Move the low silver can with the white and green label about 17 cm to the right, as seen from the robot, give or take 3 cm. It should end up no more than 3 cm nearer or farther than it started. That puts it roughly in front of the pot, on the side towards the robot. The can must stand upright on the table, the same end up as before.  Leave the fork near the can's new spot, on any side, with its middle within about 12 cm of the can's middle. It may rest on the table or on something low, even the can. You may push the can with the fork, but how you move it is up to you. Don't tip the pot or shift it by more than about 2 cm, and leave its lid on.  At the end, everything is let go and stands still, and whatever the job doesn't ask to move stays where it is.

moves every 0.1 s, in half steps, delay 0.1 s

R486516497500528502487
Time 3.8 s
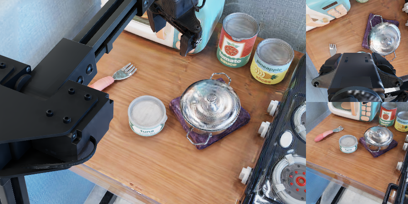C556 R511612347504600509434496575052

R476534493498554504487
R463548490496564506492
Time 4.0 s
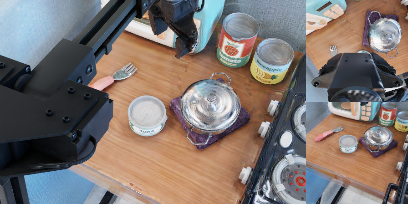C556 R509616346503600506451496587040

R461550490498572506500
R461550490498572504500
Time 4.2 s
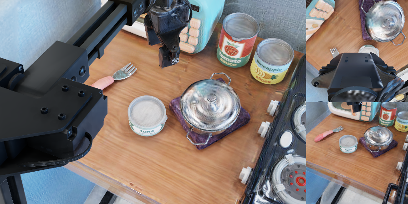C556 R505621345502600504478497598039

R463550490498572504500
R461550490498572504500
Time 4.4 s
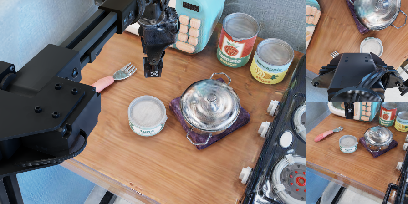C556 R501626343502600502507498600039

R463552490498572506500
R466552492498570506500
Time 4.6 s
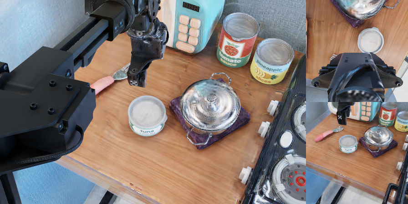C556 R498630342501600502534498594039

R465556490496570506500
R474544493498554504500
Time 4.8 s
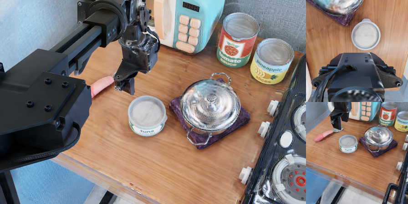C556 R495633341501600502558498581039

R480534495498538504500
R488524497498520504500
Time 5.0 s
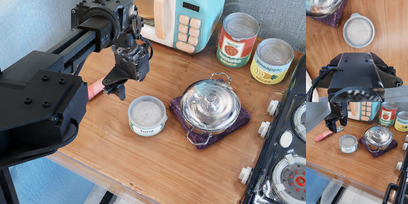C556 R493636340501600501569498572039

R494514498
R498510500
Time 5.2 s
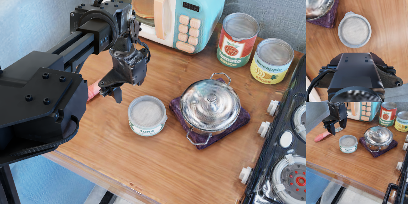C556 R493637340500600501570499571039

R498508500
R498510500
R498510500
R498510500
R498510500
R498508500
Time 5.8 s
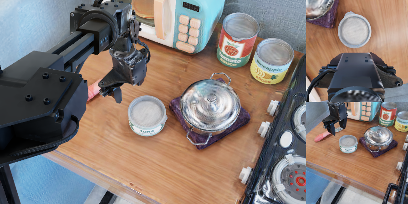C556 R493637340500600501571499571039

R498508500
R500504500
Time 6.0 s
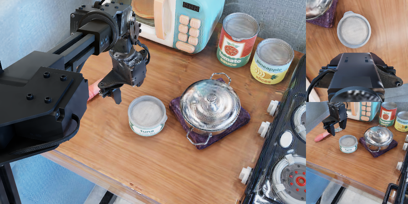C556 R492638340500600501571500571039

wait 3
R504524506
R508546510
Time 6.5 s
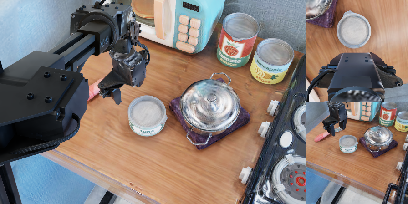C556 R493639341500600502571499571039

R512546497
R517536485
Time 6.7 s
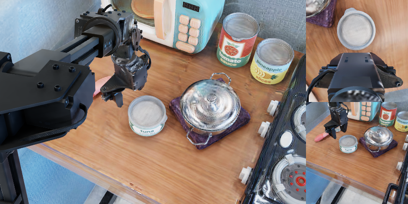C556 R493644341499600501571500570039

R521518473
R526504463
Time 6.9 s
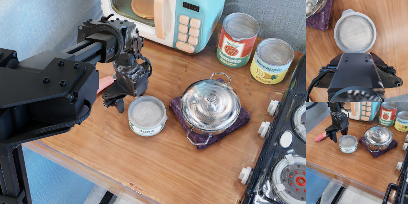C556 R494647339499600500571500570039

R530498449502498500500
R533496438502496500500
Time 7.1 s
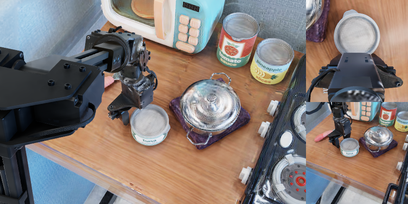C556 R496649333498600498570502571039

R524492461
R522492459
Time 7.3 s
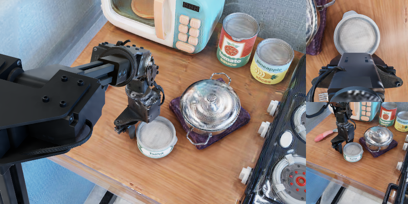C556 R499649328498600498571503571039

R528494445502496500500
R522494459
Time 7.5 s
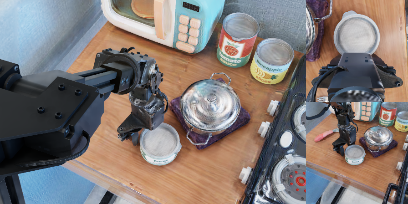C556 R500649323498600498568503573039

R520494463502490498500
R518496453502474498500
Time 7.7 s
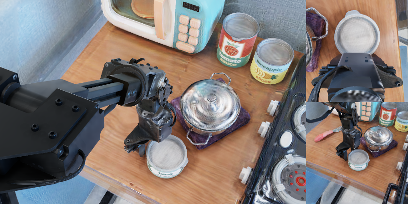C556 R502649320498600498566503575039

R518494453502468500500
R518494463502466500500
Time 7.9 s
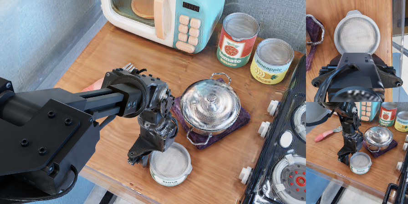C556 R503649314497600498556503583039

R517494471502466498500
R519494471502466498500
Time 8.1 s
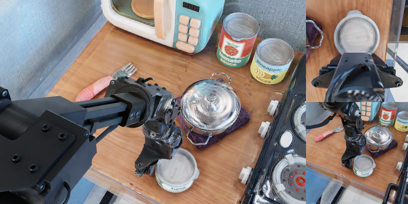C556 R504648312497600498544503590039

R521496473502464498500
R523496475502466498500
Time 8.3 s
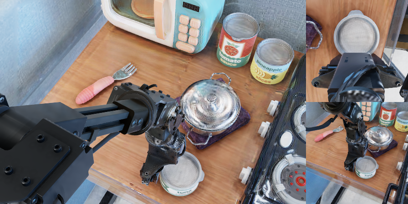C556 R506648309497600498531503595039

R525496477502464500500
R527496479502464500500
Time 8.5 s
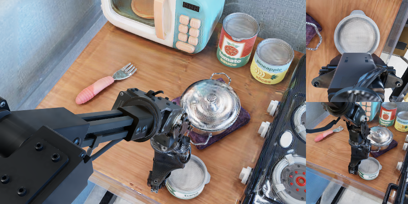C556 R508648307497600498517503599039

R529496483502468498500
R527496483502466498500
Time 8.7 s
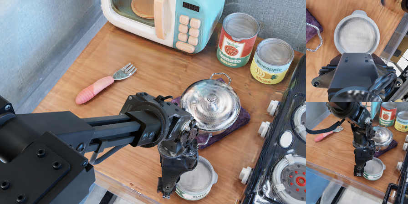C556 R510648305497600498504502600039

R520496489502480500500
R520496493502484498500
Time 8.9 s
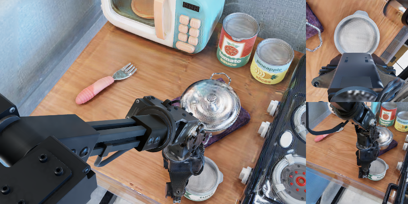C556 R512648304497600498496502600039

R522498495500478498500
R522498495500478500500
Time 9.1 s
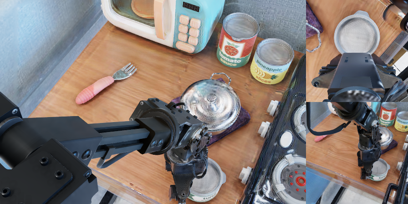C556 R512648303497600498488502599039

R516496495500488500500
R516496497502490498500
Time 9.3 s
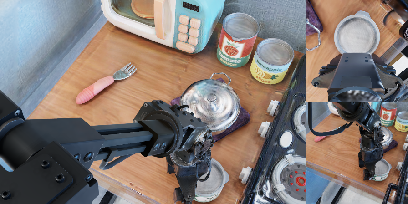C556 R514648303497600498482501598039

R518498499500480498500
R520496499500478500500
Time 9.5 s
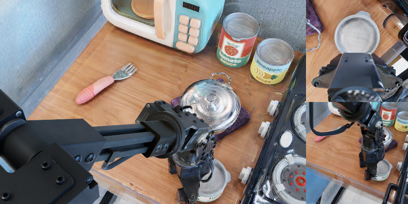C556 R514648303498600498476501597039

R518496499500482500500
R512498497500494500500
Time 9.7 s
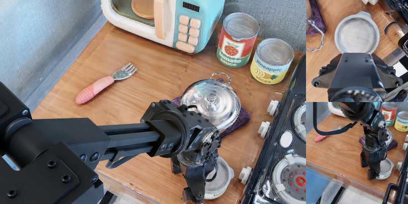C556 R516648303498600499469501595039

R506498498
R504498498
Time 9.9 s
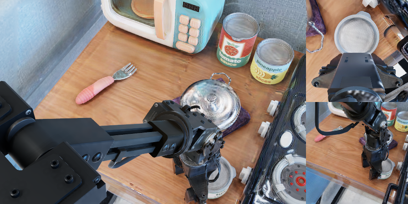C556 R516648303498600499469501595039

R504498498
R504498498
R506498498
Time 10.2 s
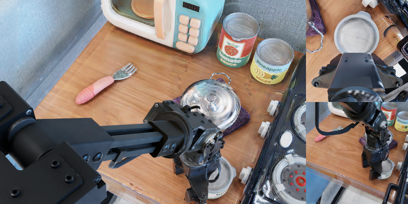C556 R517648303498600499469501595039

R504498500
hold
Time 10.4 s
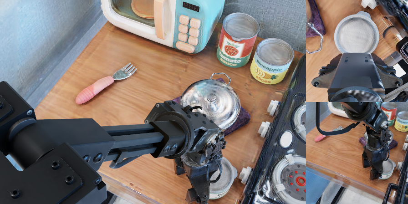C556 R517647303498600499469501595039

hold
hold
R506500504498484500500
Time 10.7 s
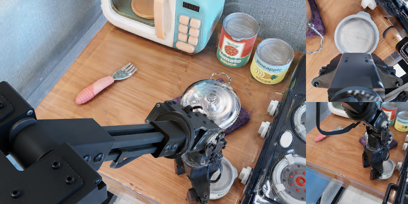C556 R517647303498600499469501595039

R514500507500472500500
R516500509500472500500
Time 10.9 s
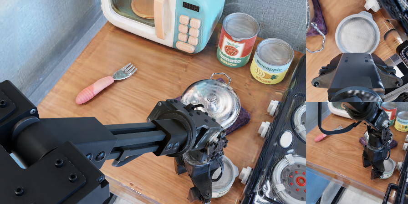C556 R518647304498600499459501591039

R514500505500478500500
R512500505500482500500
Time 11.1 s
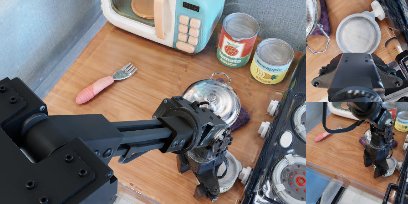C556 R519647305498600498451501587039

R512500505500482500500
R512500507500480500500
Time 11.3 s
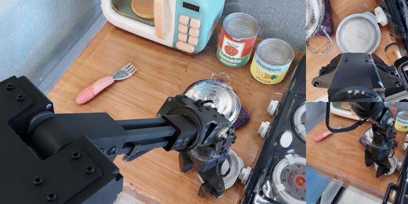C556 R521647305499600498445501583039

R512500507500480500500
R508500504500490500500
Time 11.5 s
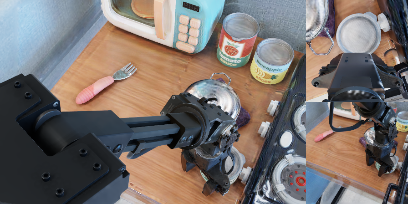C556 R522647306499600498438501579039

hold
hold
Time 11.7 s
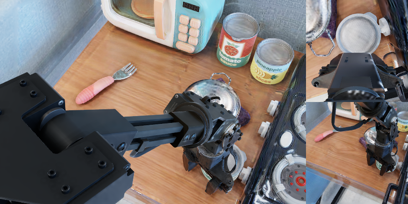C556 R522647306499600498438501578039

hold
R480486497
R458474492
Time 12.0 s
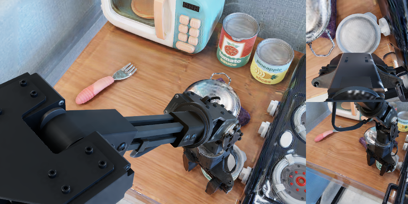C556 R522647306498600498438501578039

R439468519
R426468547
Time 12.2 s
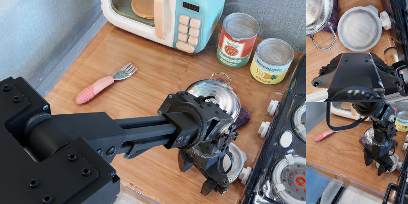C556 R517644306498600498439500580039

R413474574500492498500
R410476586500492498500
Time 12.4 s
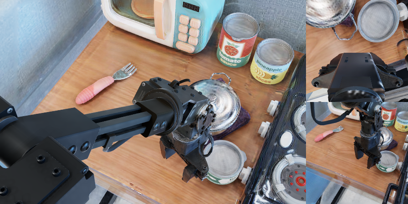C556 R508643312497600496440501580039

R408484594502490498500
R412492598502490498500
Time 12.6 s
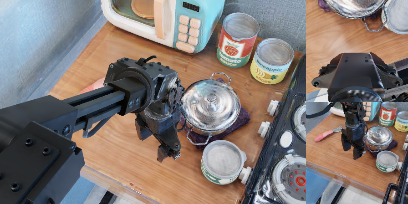C556 R500639322498600499439500579039

R414502596500492498500
R414512596498492500500
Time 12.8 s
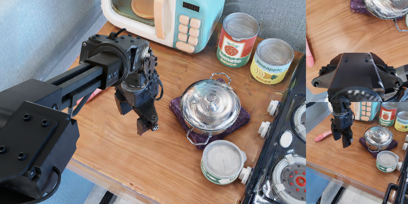C556 R492639332498600499438499579039

R424516588498492500500
R433520577
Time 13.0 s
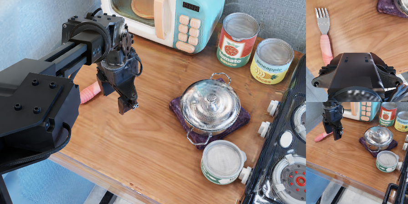C556 R485640341498600499436499577039

R450516554
R466512536
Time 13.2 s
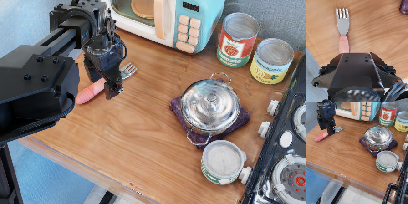C556 R480641348498600499436500576039

R483506517
R492502504
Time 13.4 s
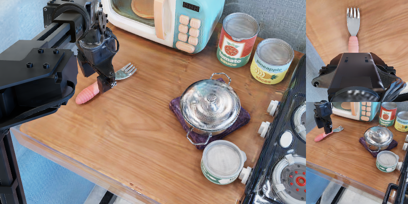C556 R478642350498600499435500576039

R496502500
R496500500
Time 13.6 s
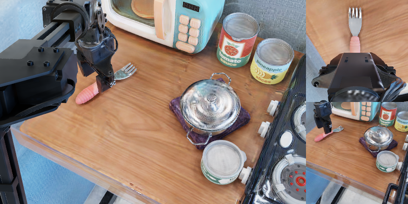C556 R478642350498600498435500576039

hold
R496498500
R496498500
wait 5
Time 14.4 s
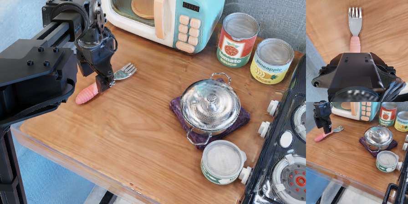C556 R478642350498600498436500576039

hold
hold
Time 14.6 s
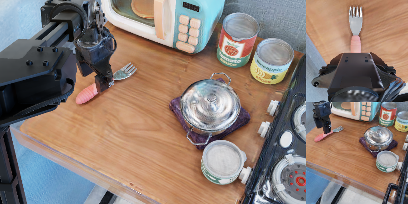C556 R477642350498600498435500576039

hold
R500518504
R500536506
R500540504
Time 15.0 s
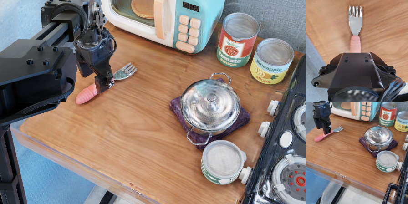C556 R477645350498600497435501576039

R500534504
R500524502
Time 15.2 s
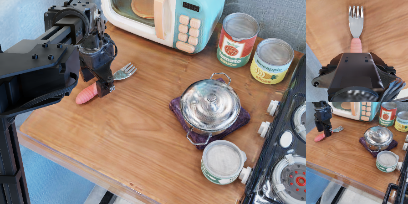C556 R478648350498600498436501576039

R500520500
R500512502502502500462
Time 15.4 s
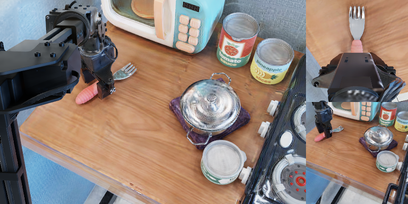C556 R478649351498600498435500576039

R500508502502500500462
R500506502502500500478
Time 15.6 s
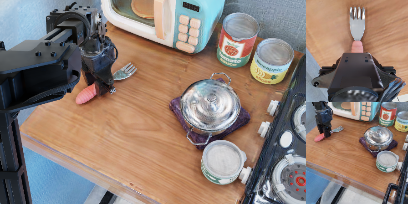C556 R478649351498600498436500577021

R500504504502500500481
R498504502502500500481
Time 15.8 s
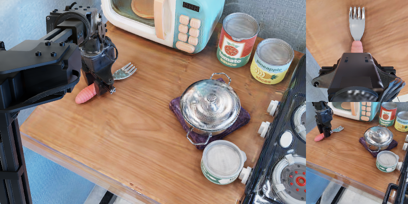C556 R478649351498600498436500577021

R500506502502500500481
R500484504
R500466502
R500456502
R500452500
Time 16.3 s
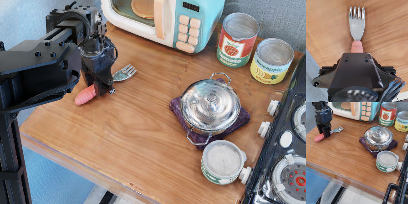C556 R477647349498600495436503577021

R500466504
R500484506
